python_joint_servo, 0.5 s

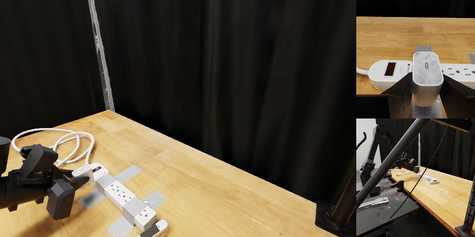R joints 7 115 37 52 5 2, 458 42 78, 90 3 -42, 3 -100 0, 23. Camera 354 -356 402, 71 56 -43, 63 -78 1
arm.servo_j([0.123, 2.003, 0.653, 0.908, 0.088, 0.040])
arm.gripper.move(0.023)

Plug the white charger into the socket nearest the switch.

arm.servo_j([0.060, 2.034, 0.738, 0.856, 0.056, 0.024])
arm.gripper.move(0.000)
